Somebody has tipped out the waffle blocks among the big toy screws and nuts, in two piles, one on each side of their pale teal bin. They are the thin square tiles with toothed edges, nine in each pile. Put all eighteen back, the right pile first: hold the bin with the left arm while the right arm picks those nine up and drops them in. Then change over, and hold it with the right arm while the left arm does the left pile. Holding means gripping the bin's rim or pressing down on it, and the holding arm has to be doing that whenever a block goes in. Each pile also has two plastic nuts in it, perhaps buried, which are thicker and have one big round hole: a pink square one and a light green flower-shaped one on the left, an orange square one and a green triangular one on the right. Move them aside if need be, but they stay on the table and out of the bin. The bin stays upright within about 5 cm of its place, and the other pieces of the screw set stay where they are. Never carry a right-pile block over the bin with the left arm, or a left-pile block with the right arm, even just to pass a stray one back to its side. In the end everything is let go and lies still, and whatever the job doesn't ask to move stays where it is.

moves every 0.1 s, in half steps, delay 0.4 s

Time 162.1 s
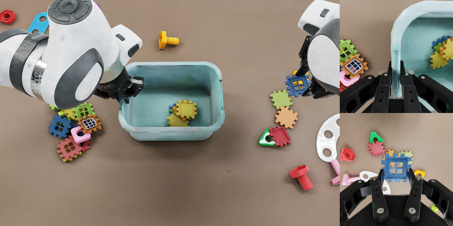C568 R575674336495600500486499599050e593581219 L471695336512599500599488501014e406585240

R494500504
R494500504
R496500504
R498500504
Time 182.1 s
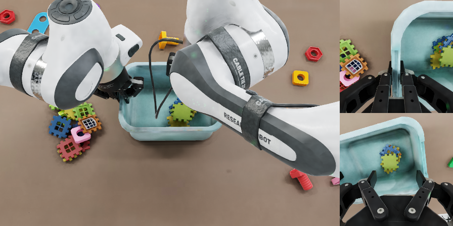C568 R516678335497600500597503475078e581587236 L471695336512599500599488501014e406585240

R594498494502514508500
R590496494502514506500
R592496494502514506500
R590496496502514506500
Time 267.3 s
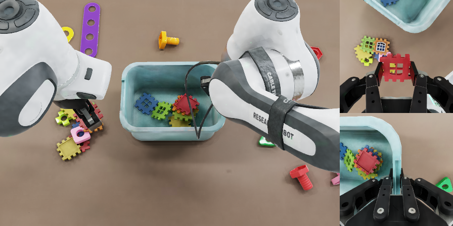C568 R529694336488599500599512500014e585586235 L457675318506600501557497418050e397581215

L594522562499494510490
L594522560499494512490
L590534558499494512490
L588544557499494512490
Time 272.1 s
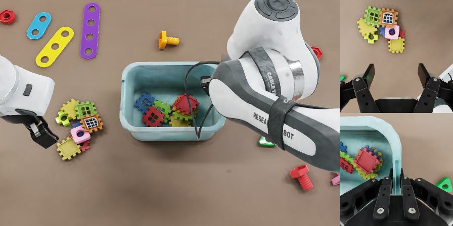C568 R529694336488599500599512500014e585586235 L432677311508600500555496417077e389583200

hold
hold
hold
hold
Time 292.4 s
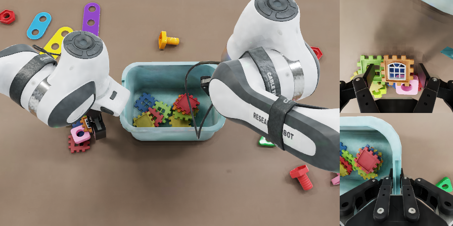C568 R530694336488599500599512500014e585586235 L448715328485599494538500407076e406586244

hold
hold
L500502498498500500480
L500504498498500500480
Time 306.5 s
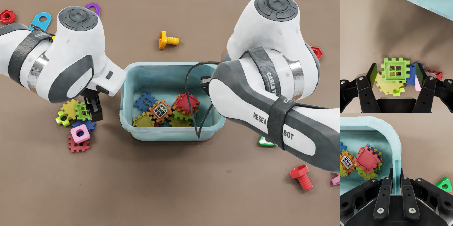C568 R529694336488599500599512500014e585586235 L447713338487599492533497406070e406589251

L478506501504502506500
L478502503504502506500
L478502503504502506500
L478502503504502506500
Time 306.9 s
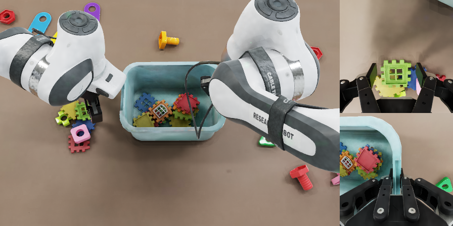C568 R529694336488599500599512500014e585586235 L446715338487599492533497406070e406589251

L482502501504502506500
L488500501
L492498499
L496496498
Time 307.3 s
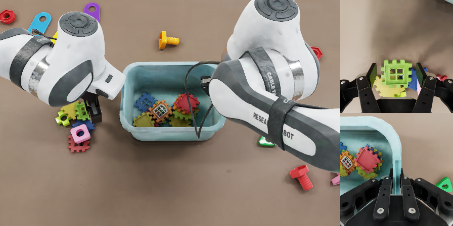C568 R529694336488599500599512500014e585586235 L445716338486599493533498406070e406589252

L498494498
L500494498
L500494498
L500494498
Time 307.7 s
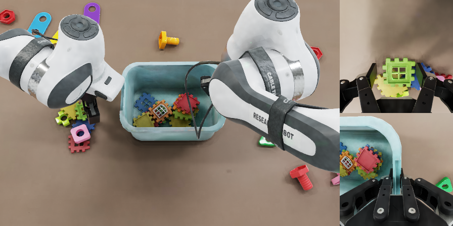C568 R529694336488599500599512500014e585586235 L444717338484599494532500405070e406589252

L500496496
L500496496
hold
hold
hold
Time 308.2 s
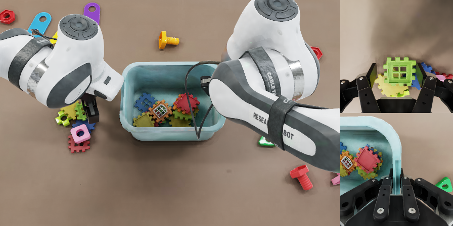C568 R529694336488599500599512500014e585586235 L443716339484599495532500405070e406589251

hold
hold
L500502500500500500487
L500504500500500500487
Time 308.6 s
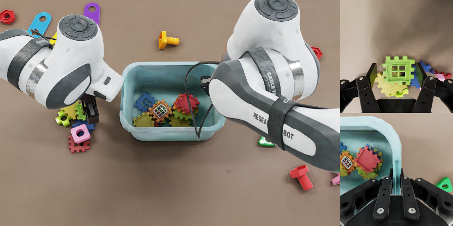C568 R529694336488599500599512500014e585586235 L443716338484599495532500405070e406589251

L500504500500500500466
L502504500500500500478
L502502502500500500480
L502502502500500500485
L502492502500500500485
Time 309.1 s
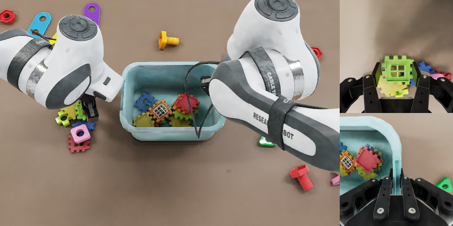C568 R529694336488599500599512500014e585586235 L443716338484599495532500405056e406589251

L502484502500500500485
L496444502500500494490
L492404501501500488490
L482372497500500476490
L477354489500500462490
L473350484501502454490
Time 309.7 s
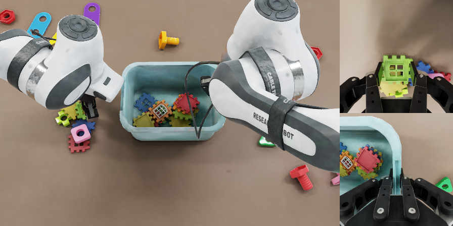C568 R529694336488599500599512500014e585586235 L443715338484599495532501405050e405588250

L469356478503502452490
L468362474503502450490
L474366474503502450490
L489408479502504462490
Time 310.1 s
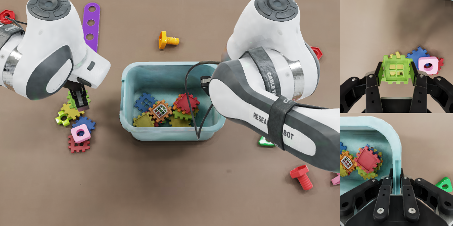C568 R529694336488599500599512500014e585586235 L441699340494600497533499406050e402585241

L501446484500504474490
L515480487499506484490
L525496490497506488490
L526498492497506488490
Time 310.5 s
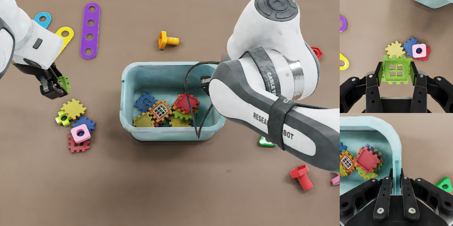C568 R529694336488599500599512500014e585586235 L434679339515599500534495406050e397581227

L526494496497506488490
L520494497497504490490
L514496499498502494490
L508496501
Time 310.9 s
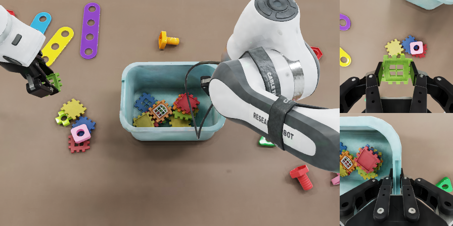C568 R529694336488599500599512500014e585586235 L432675337519598501534495406050e396581222

L504496502
L502496504
L500496504
L500498504
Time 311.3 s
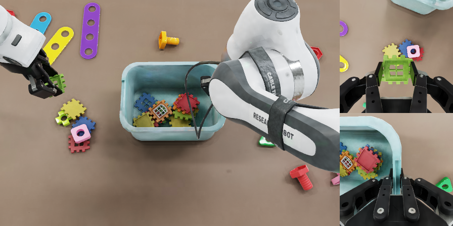C568 R529694336488599500599512500014e585586235 L434675337523597500532493405050e396581222

L500500504
hold
hold
hold
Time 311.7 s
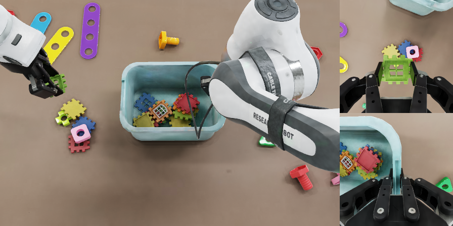C568 R529694336488599500599512500014e585586235 L435674336524597500532492405050e395581222

hold
hold
hold
hold
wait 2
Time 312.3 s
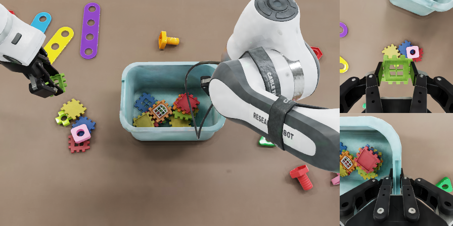C568 R529694336488599500599512500014e585586235 L435674337524597500532492405050e395581222

L526502498498496504490
L554504499498490506490
L578506499497486510490
L590510500497484514490
L590512504499482516490
L583514511501482518490
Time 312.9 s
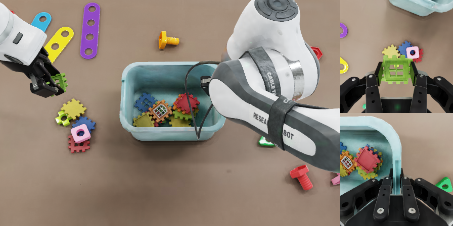C568 R529694336488599500599512500014e585586235 L436674337524597500532492406050e396581223

L579514515501482520490
L577512515503482520490
L579512517503482518490
L579512515503482518490
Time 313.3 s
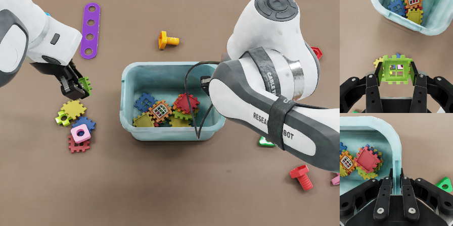C568 R529694336488599500599512500014e585586235 L451675335521598498539489408050e398581226

L579512515503482518490
L581512515503482518490
L581510515503482518490
L581510513501482518490
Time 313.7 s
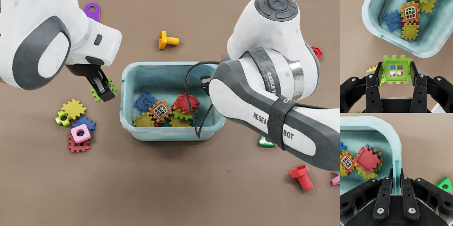C568 R529694336488599500599512500014e585586235 L465676334515599498547491412050e402582231

L577520513501482520490
L573532515503482518490
L559554516503488514490
L543570515503492510490
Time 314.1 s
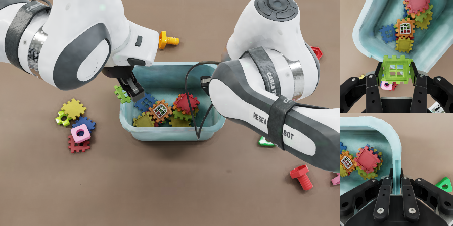C568 R529694336488599500599512500014e585586235 L478678334509600498555494417050e406585238

L521582517504496508490
L507588520506496506490
L501570518508498505490
L497550512508498503490
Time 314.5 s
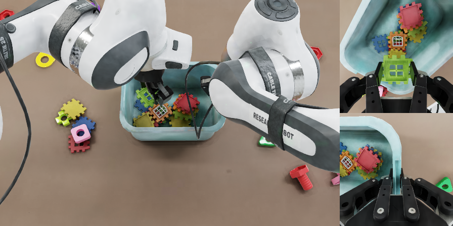C568 R529694336488599500599512500014e585586235 L490683333503600497561496421050e411588246

L495526508510498503520
L492510506510498503520
L490470507510498505520
L490440507510498505511
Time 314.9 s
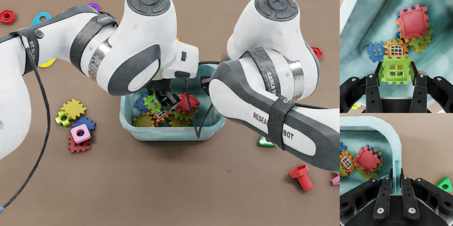C568 R529694336488599500599512500014e585586235 L492696335502600495562495421050e415592252

L482414507510498503500
L474396504508498503500
L452400499508496501508
L432412498506494500508
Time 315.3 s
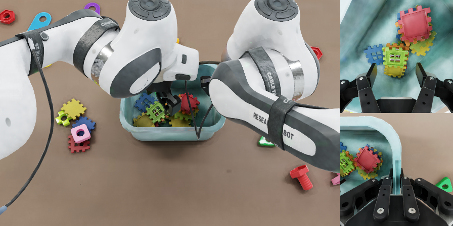C568 R529694336488599500599512500014e585586235 L493697335502600496562495421070e415592253

L412440498504492496507
L398464496502492494500
L387484491502492494500
L387492487502494494500
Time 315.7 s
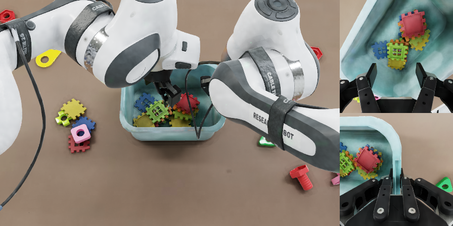C568 R529694336488599500599512500014e585586235 L492685337502600498562498422074e413590250

L389494487504494494500
L393494487503494492500
L395492489505494492500
L395492489505494492500
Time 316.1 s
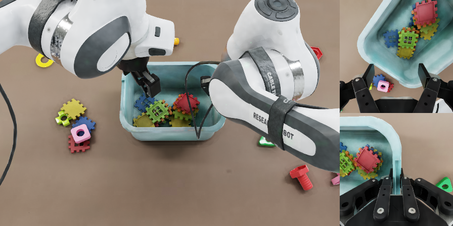C568 R529694336488599500599512500014e585586235 L479679338504600498565496424077e408587244

L395492489505492492500
L395494489505492492500
L395494489505492492500
L397494488505492492500
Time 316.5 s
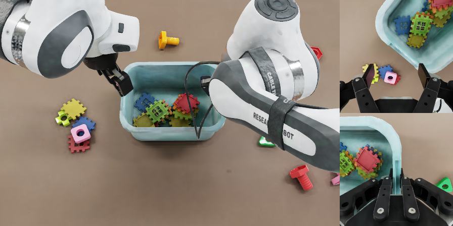C568 R529694336488599500599512500014e585586235 L465679339508600497567493426077e404584238

L403494488505494492500
L415494487506494494500
L429494486508496494500
L453496485506496496500
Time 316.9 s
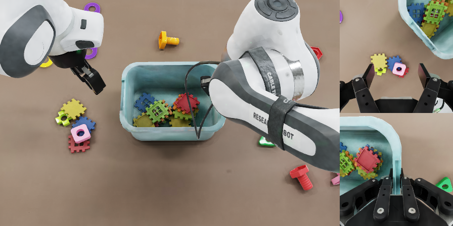C568 R529694336488599500599512500014e585586235 L450678339511599497570490429077e400583233

L461496486506496498500
L465498486506498498500
L465498488506498498500
L463498488506498498500
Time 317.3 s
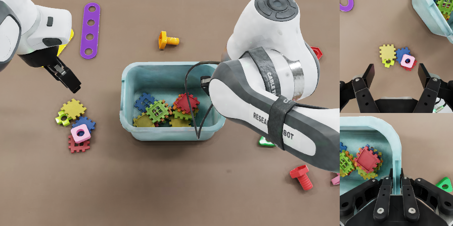C568 R529694336488599500599512500014e585586235 L439677340515599497571487431077e398582230

L465496488506498498500
L467496488506498498500
L469496488506498498500
L471496486506498498500
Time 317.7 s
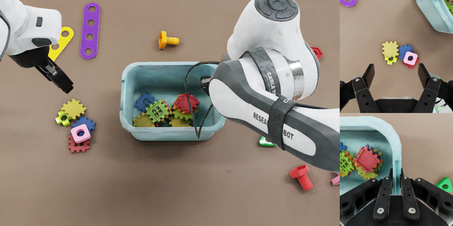C568 R529694336488599500599512500014e585586235 L435677340515599497572487432077e397582228

L477496485506498498500
L483496485506498498500
L487496487
L487496487
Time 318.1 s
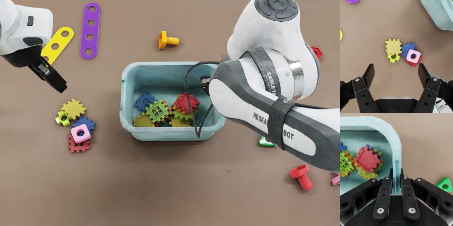C568 R529694336488599500599512500014e585586235 L432677340516599497572486432077e396582228

L487496487
L487496487
L489496489
L493498490
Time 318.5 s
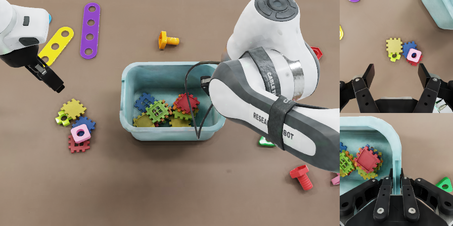C568 R529694336488599500599512500014e585586235 L430677340517599497572486432077e396581227

L500498494
hold
L504502502
L502502504
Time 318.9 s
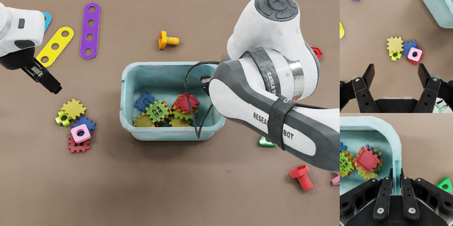C568 R529694336488599500599512500014e585586235 L429677339517598499573487433077e396581225

L500502506
L500502506
L500502506
L500502506
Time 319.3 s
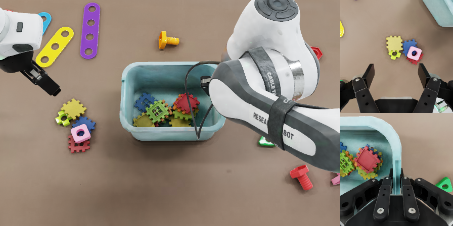C568 R529694336488599500599512500014e585586235 L429677338517598500572488432077e395581223

L502502506
L502502506
L502502506
L502502506
L502502506
L502500504
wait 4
